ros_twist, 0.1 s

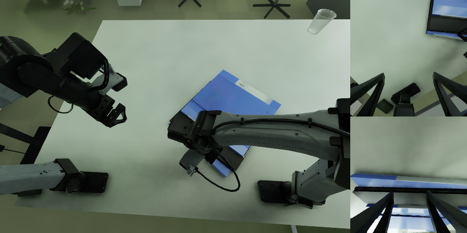R 134 -82 47, 13 -15 -98, 61 79 -4, 65. L 194 223 217, 21 -15 -97, -54 -84 2, 98. Camera -31 5 618, 47 4 -88, 5 -100 -2

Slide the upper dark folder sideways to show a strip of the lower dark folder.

right_twist: {linear: {x: -0.002, y: -0.014, z: -0.030}, angular: {x: 0.01, y: -0.03, z: 0.00}}
right_gripper: {position: 0.064}
left_twist: {linear: {x: 0.000, y: 0.000, z: 0.000}, angular: {x: 0.00, y: 0.00, z: 0.00}}
left_gripper: {position: 0.098}
